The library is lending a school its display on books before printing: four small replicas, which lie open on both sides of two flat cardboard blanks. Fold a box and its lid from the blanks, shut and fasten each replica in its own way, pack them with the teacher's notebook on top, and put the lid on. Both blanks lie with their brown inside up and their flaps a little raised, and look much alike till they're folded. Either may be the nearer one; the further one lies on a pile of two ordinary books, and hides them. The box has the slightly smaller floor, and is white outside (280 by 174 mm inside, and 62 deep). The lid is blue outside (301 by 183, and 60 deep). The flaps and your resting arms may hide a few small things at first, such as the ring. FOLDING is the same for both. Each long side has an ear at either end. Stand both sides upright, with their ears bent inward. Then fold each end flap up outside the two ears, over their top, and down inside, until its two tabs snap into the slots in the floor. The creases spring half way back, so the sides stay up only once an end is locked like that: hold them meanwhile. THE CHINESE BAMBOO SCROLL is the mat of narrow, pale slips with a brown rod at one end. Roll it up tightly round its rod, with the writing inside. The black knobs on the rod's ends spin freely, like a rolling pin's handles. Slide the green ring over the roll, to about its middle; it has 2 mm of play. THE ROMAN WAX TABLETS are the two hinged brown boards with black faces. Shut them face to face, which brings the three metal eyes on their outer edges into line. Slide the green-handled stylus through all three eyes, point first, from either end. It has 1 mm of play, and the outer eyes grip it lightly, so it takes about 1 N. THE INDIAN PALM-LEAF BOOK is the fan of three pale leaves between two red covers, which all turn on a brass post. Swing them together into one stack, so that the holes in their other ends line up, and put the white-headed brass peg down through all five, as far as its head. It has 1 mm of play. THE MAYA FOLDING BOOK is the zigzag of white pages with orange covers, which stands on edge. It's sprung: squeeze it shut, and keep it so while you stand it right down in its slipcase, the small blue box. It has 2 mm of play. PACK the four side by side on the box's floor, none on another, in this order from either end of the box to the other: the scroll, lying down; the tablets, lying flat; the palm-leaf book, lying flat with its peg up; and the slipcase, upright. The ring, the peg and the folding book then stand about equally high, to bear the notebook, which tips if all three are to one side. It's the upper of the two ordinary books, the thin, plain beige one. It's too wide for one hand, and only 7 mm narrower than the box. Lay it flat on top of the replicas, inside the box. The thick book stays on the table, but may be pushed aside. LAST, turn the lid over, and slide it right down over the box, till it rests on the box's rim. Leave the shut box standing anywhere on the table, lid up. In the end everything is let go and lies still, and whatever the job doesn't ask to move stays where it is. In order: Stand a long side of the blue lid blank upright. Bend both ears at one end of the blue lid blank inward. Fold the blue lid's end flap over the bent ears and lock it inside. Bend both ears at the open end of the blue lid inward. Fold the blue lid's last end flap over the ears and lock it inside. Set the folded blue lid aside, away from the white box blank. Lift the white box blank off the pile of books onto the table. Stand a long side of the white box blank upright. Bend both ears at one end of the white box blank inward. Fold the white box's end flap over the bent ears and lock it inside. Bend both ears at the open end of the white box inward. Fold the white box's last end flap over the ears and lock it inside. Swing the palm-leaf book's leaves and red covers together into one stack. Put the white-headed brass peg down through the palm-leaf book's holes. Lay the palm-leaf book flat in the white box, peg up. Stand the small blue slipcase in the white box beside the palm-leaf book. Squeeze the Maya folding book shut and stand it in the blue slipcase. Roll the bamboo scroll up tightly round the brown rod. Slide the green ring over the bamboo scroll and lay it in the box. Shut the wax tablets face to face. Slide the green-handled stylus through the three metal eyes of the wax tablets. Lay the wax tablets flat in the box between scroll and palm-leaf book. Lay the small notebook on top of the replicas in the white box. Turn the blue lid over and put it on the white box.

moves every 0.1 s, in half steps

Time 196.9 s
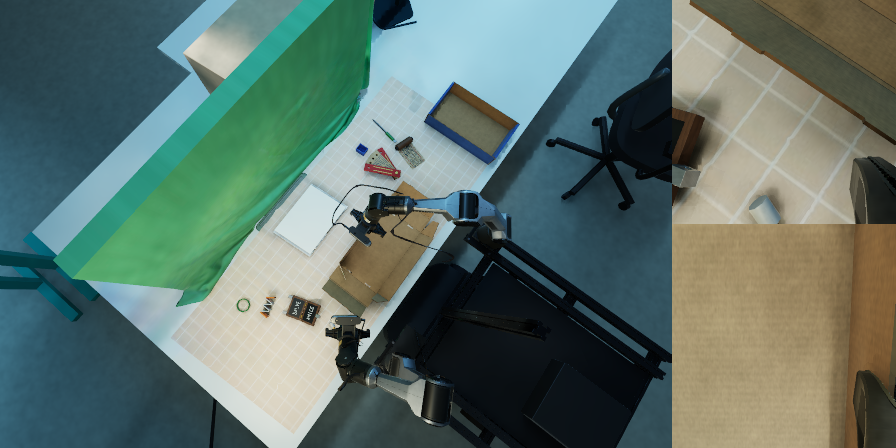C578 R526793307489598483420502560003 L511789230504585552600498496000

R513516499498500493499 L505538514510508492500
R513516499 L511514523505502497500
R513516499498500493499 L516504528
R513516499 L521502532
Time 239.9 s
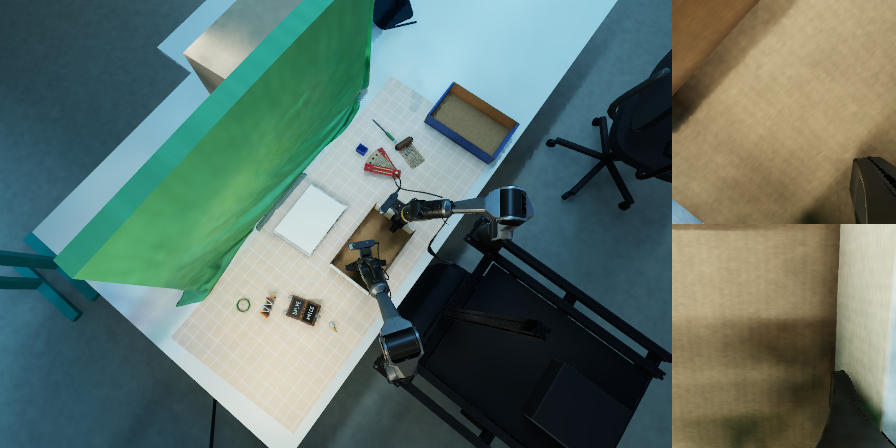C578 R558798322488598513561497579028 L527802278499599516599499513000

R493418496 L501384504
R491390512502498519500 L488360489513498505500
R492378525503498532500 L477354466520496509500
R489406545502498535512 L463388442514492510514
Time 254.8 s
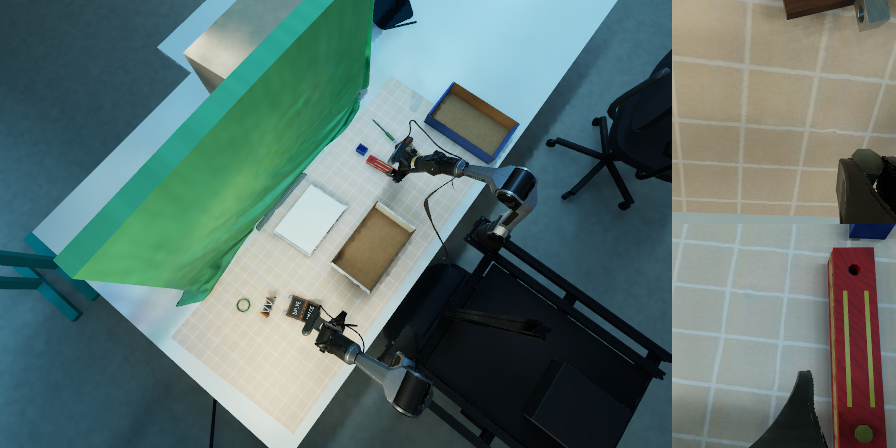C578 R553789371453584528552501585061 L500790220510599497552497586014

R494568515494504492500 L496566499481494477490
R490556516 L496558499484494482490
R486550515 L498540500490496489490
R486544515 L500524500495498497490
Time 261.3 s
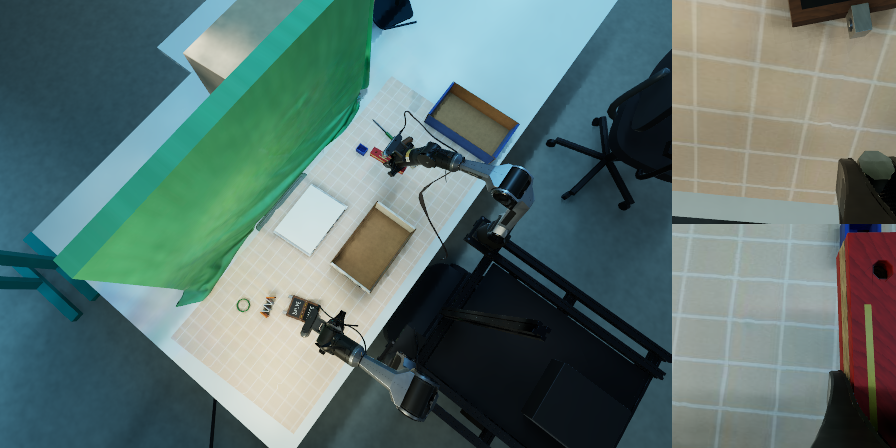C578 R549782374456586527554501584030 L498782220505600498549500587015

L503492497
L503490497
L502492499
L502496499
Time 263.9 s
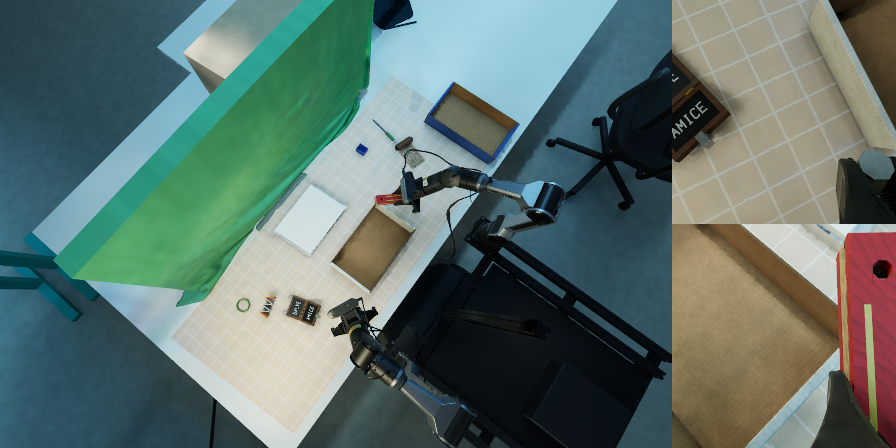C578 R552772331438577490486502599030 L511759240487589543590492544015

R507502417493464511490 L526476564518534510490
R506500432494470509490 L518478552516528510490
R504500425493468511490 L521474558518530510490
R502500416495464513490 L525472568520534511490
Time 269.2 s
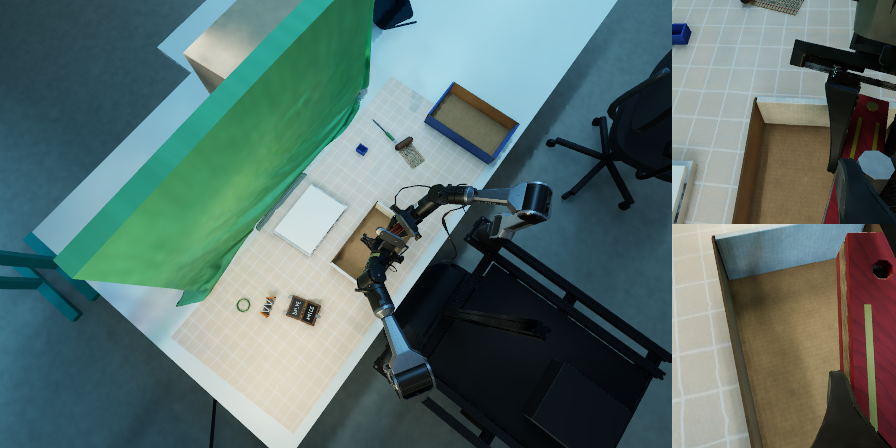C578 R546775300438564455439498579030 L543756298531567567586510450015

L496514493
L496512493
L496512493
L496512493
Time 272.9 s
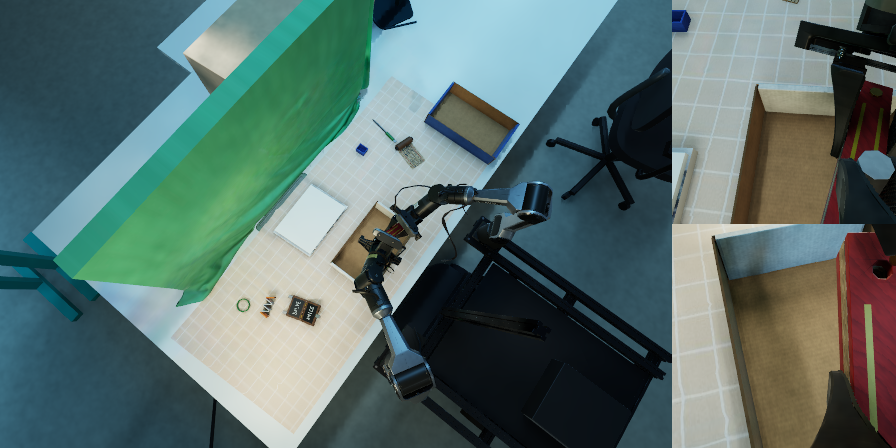C578 R546775300438564455439498579030 L541757297531569565586509450015

hold
hold
hold
hold
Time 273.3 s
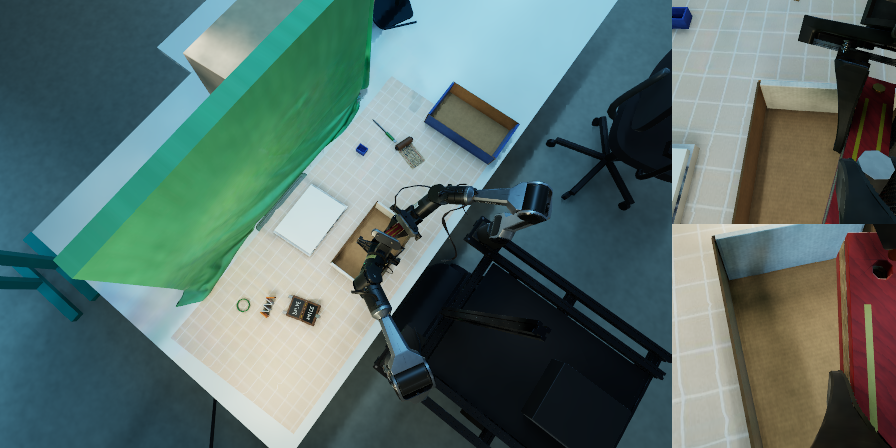C578 R546775300438564455439498579030 L540758296531569565586508450015

hold
hold
hold
hold
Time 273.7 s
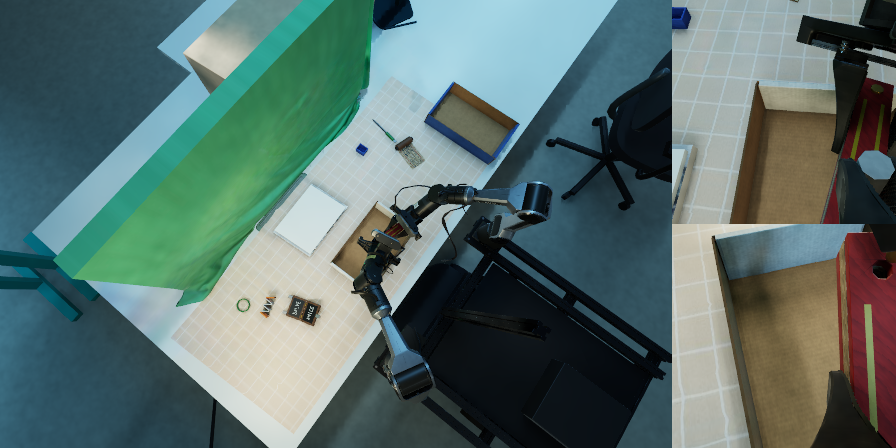C578 R546775300438564455439498579030 L540758296531569566587508450015

L502498500
L502498500502500500490
L502498500
L504498501502502499490
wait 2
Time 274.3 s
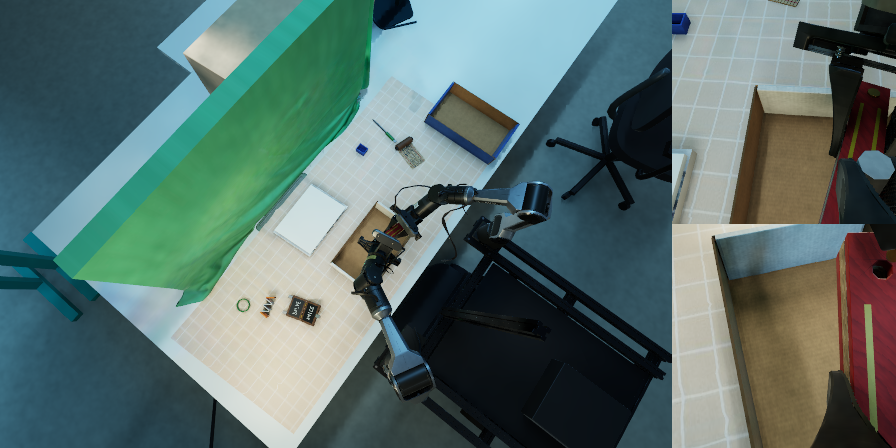C578 R546775300438564455439498579030 L541757296532568566586508450015

hold
hold
hold
L498506500
L497510497
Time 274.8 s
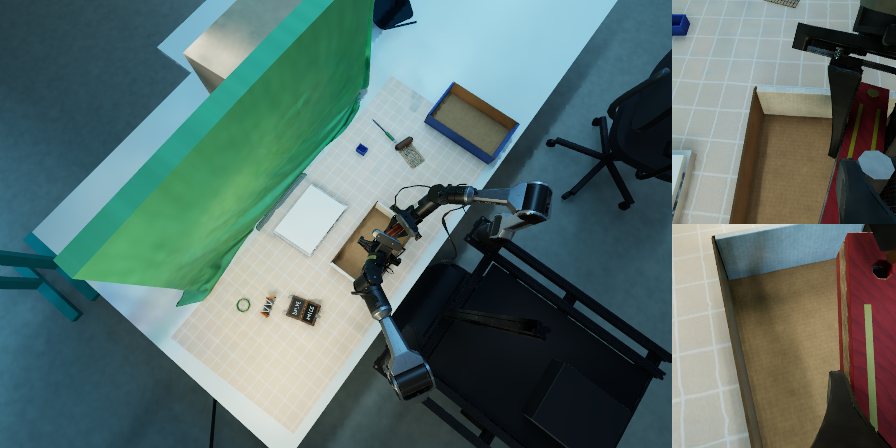C578 R546775300438564455439498579030 L541757296532568566586508450015

L497512497
L496514499
L494514499
L494514499
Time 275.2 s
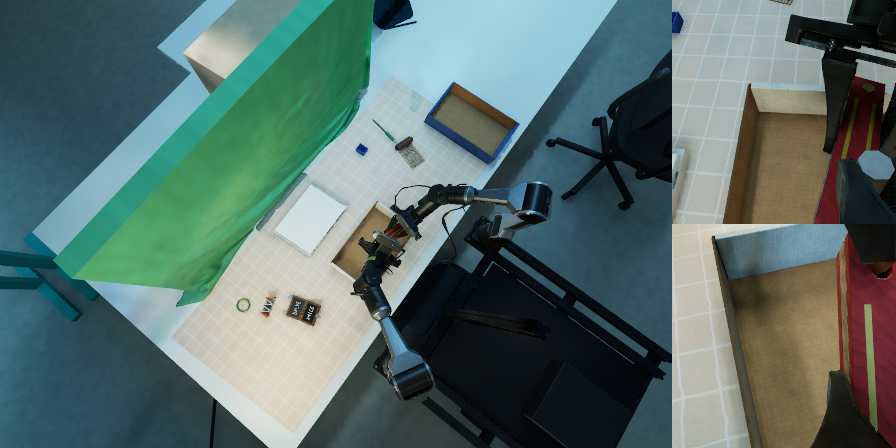C578 R546775300438564455439498579030 L542759295534568566585508449015

L494516499
L492516500
L491512502
L491512502
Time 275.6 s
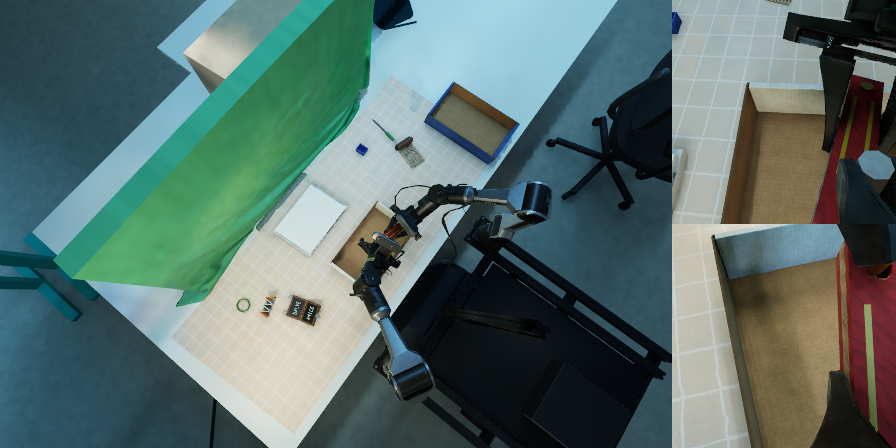C578 R546775300439564454439498579030 L542759295534567566585508448015

L491512502
L493512502
L493512502
L491512502
L494510501
L494510501
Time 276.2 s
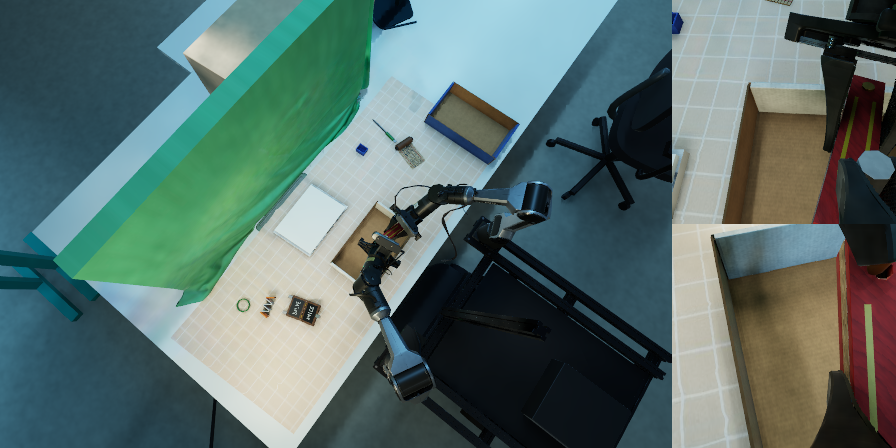C578 R546775300438564455439498580030 L541759295534567566585508449015

L494510501
L496508501
L496508499
R500496498 L496506499
R500496498 L496506499
L498506500
L498504500
L498504500
L498504500
L498504500
L498504500
L498504500
hold
L500496500
L501490502
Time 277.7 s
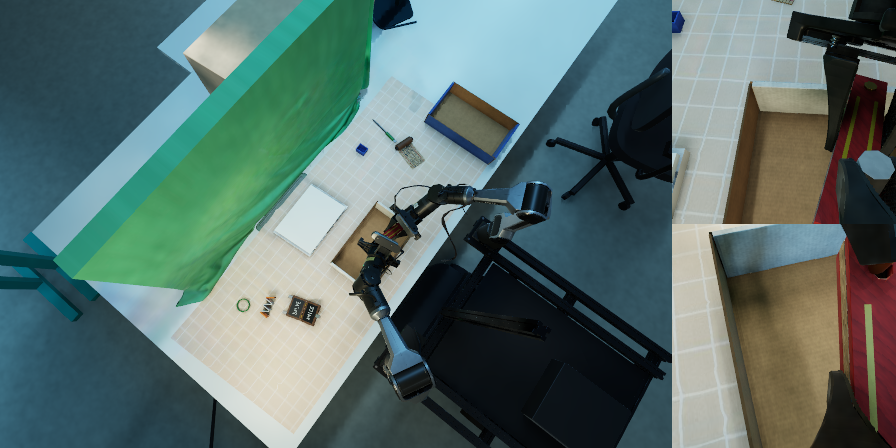C578 R546775300439565455440498580030 L541760295534567566586507449015

L499492506
L496492509
L498492508
L503488505
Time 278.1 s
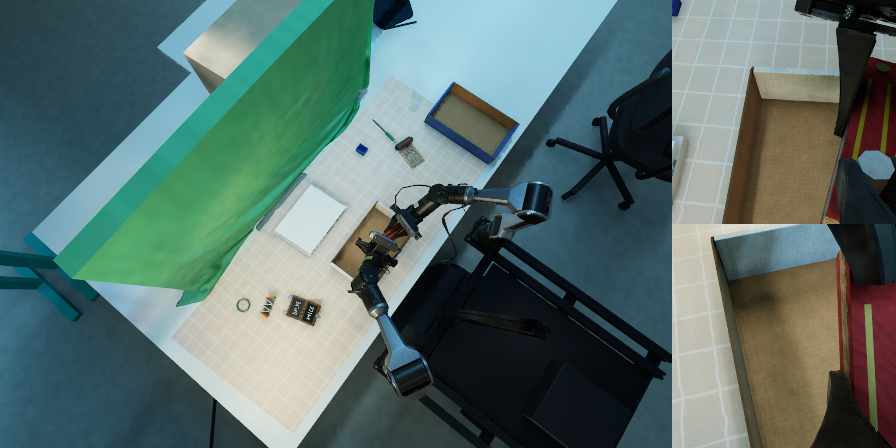C578 R546774300438564455440498580030 L540763295533570564586507449015

R500504500 L509472506506500499490
R500504498 L508470508508500500490
R500504498 L508470508508500500490
R500504500 L506470508508500500490
R500504500 L505472505506500499490
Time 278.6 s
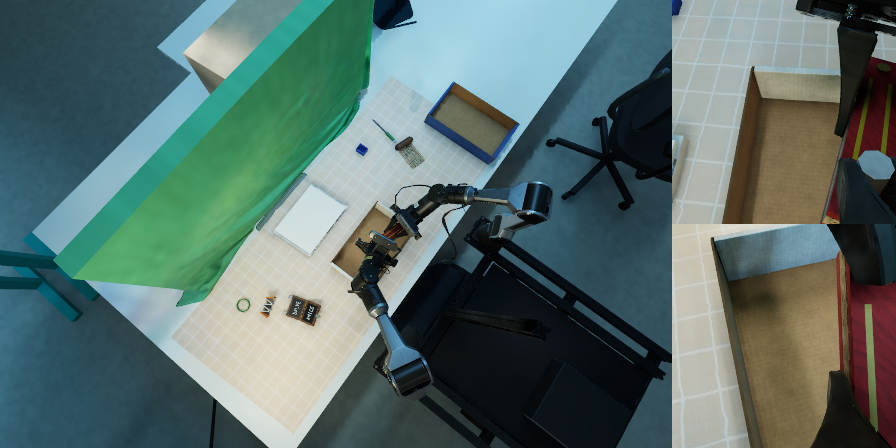C578 R546774300438564455440498580030 L539763296532570564586507450015

R500504502 L505474505506500499490
R500504502 L505478505
R502506500 L503486503
R502506500 L502492500
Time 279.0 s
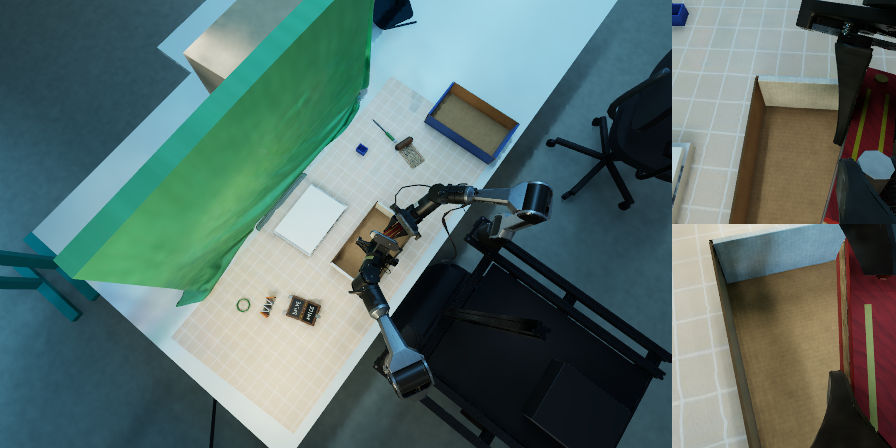C578 R546774300438564455440498580030 L540760296532568566586508450015

R502506500 L502496500
R502506500
R502504500
R502504500
R502504500
R502504500
R502504500 L499506498
L497512497
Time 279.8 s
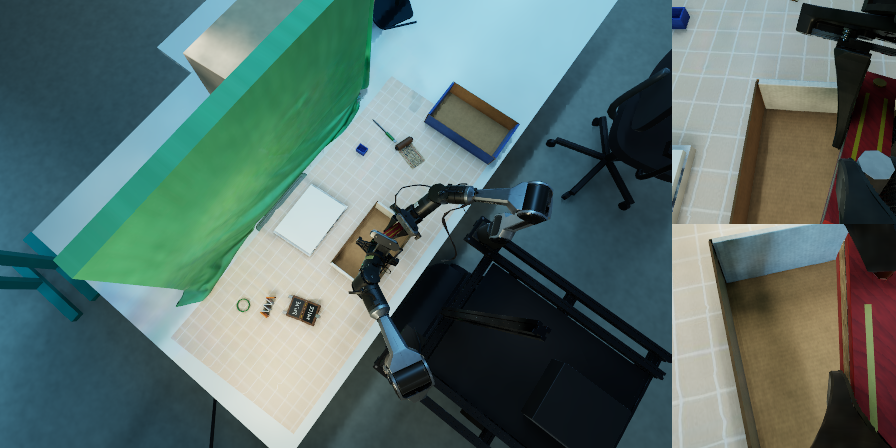C578 R546774301438564455440498580030 L540760296532568566586508450015

L495518495
L496522493
L496528493
L494532492
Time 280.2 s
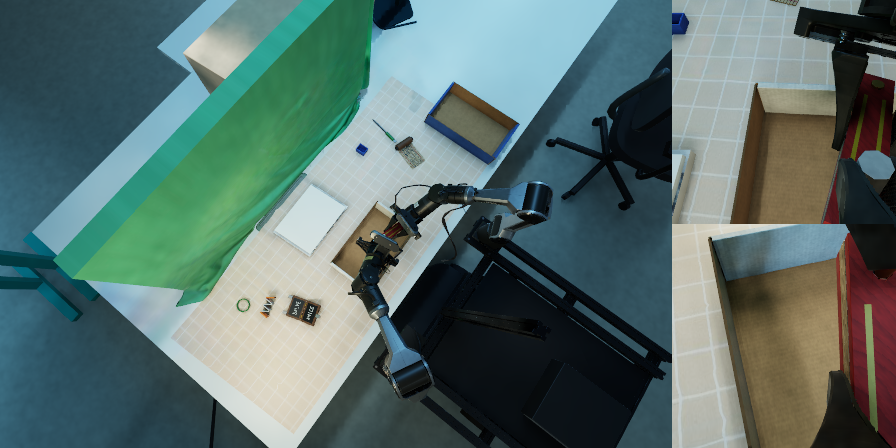C578 R546774301438564455440498580030 L540760296533566567586509449015

L492536492
L490538489
L492534492
L492532492
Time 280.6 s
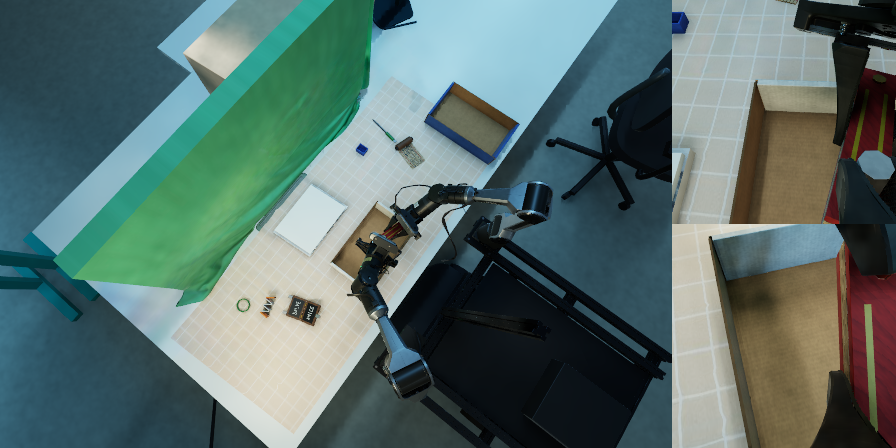C578 R546774301438564455440498580030 L540761296533566568585509449015

L493528494494498501490
L493528494494498501490
L493528494494498501490
L493528494494498501490
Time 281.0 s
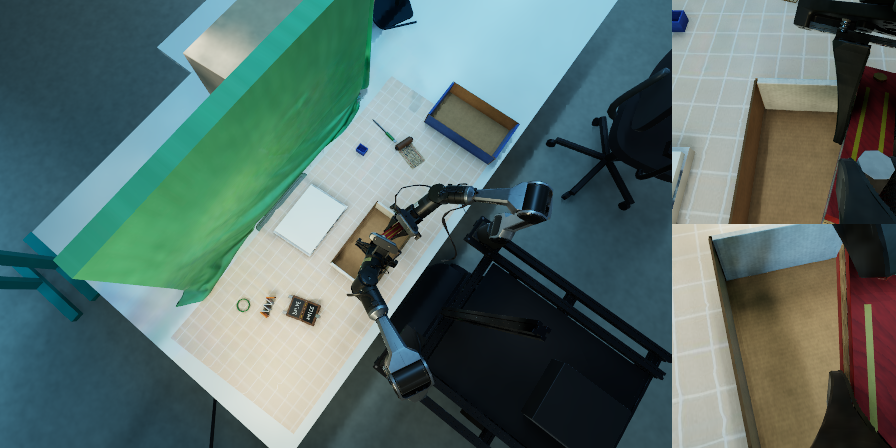C578 R546774301438564455440498580030 L540762296533566568586509449015

L493524494
L495516495
L499508498
L499504498
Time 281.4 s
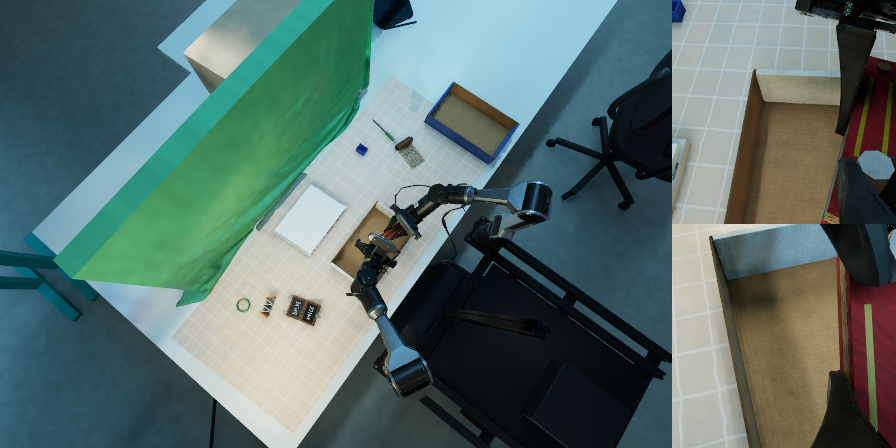C578 R546775301438564455440498580030 L539764295533567566586508449015

L498504500
L498504500
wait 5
L498502500500500500522
L500502500500500500522
L500502500500500500517
L504500499
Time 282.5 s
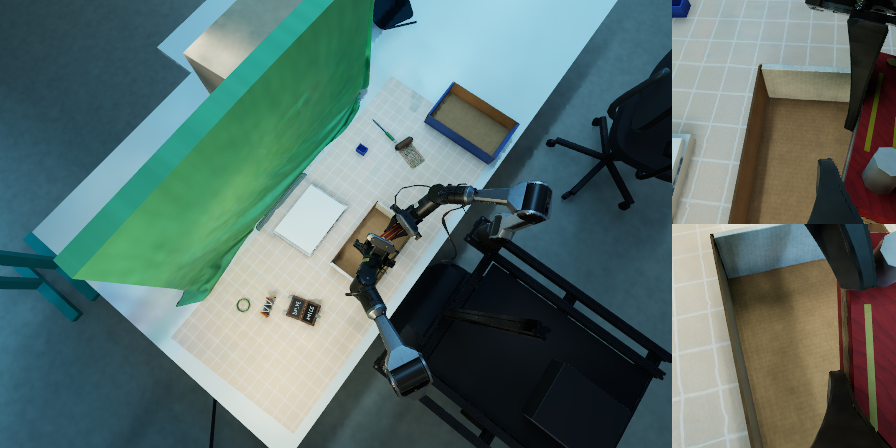C578 R547775300438564455440498580030 L538765295532567567587508451035

R498498501 L509498498
R498498500 L509498498
L507498498
L499478485
L491460471
L487442460
L486430456
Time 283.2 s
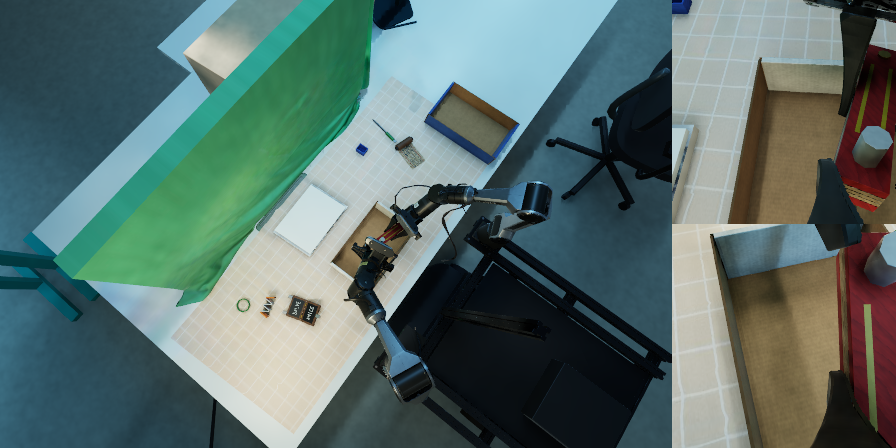C578 R547775300438564455440498580030 L536762292532568566586508450035

R493500496498504489490 L467450459499490498500
R488502491495506478490 L446474460497480497500
R484504490492510473490 L437490464495476497500
R482510490492514465490 L437500464489470493500
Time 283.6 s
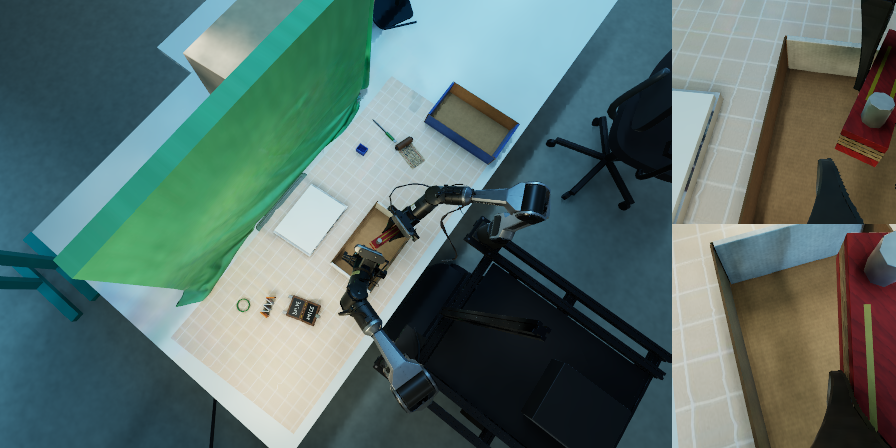C578 R545774299442568455441504581030 L528758286526569567590507458035

R481514485491518459490 L439504463484466488500
R479514483495524453490 L438506460480460487500
R479516485499528454490 L438506460479460487500
R479516487504532458490 L435504462480458487500
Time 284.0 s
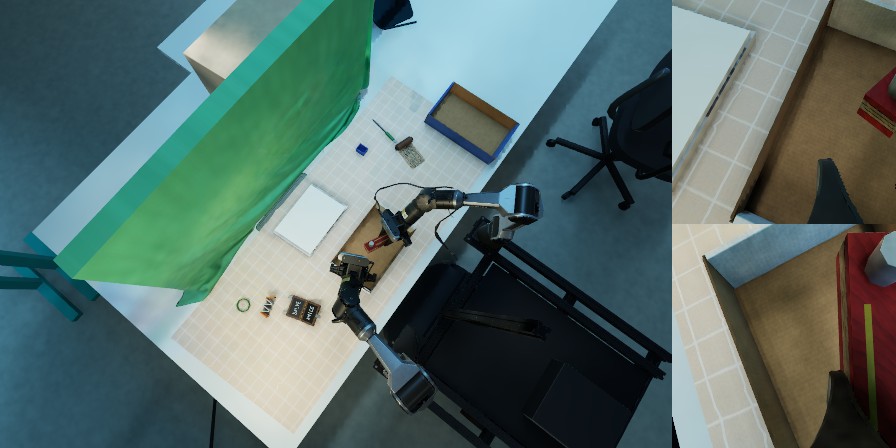C578 R541775295455579458455520587030 L516762279516576563598496480035

R478516489509536461490 L434500466482458488500
R476516490512540466490 L432502467482456490510
R475514492513544470490 L432504467482456490510
R473512493516546477490 L430508467482456490514
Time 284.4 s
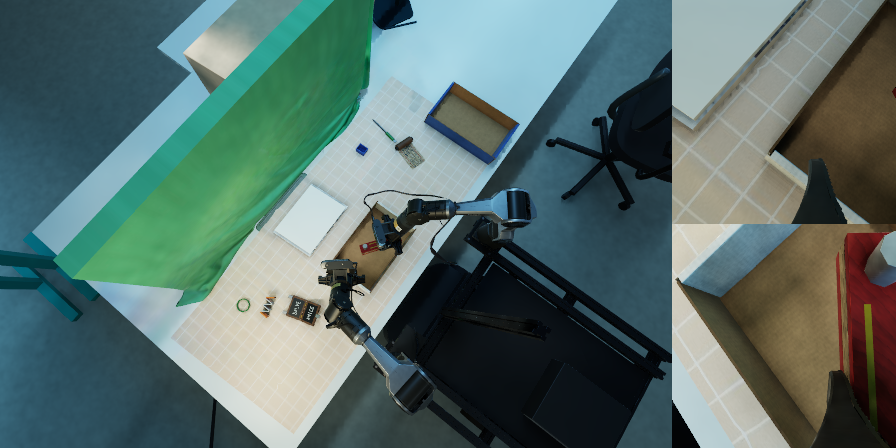C578 R539777292465589471478522595030 L505764273506582557599489505046

R470510495517548481490 L430508467482456488509
R470510495517548488490 L430508467484454490513
R470510495518550492490 L430508467484454490509
R470510495519550496490 L428506466485454492512
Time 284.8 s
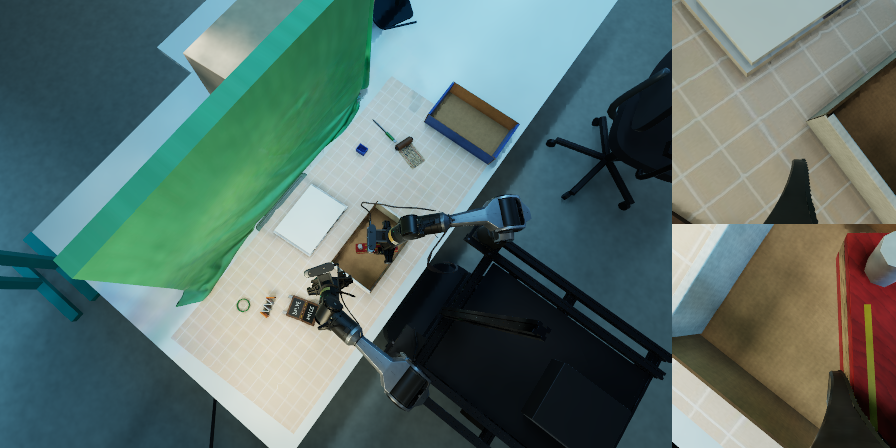C578 R535779289468594488504514599030 L494768266499588548594485530062

R470510497520550501490 L428506466485452492508
R472512497519550507490 L428506466485452492512
R471514499519550509490 L426508466487452495509
R471516499520548513490 L426508464487452495513
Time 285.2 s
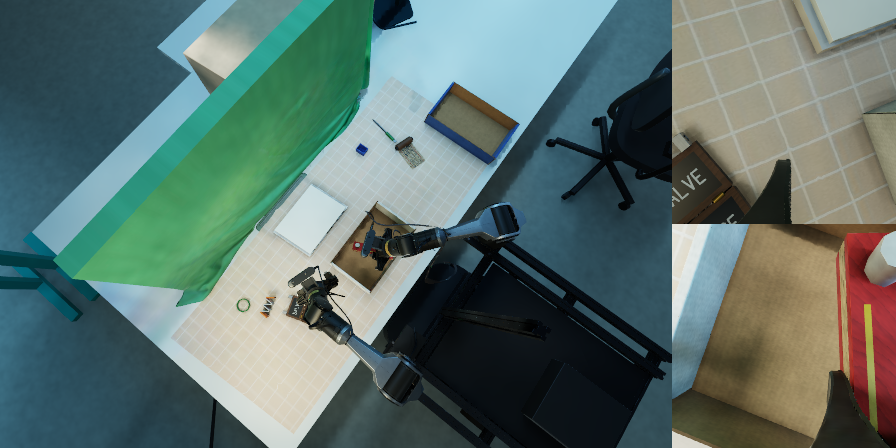C578 R533781287468594507530503595030 L483771260491592538582485555078

R473516500519548515490 L426508464488452497509
R475516500518546519490 L424506463488450497512
R477518503517546523490 L424506463488450499508
R479540503517534516490 L424506463489450502512
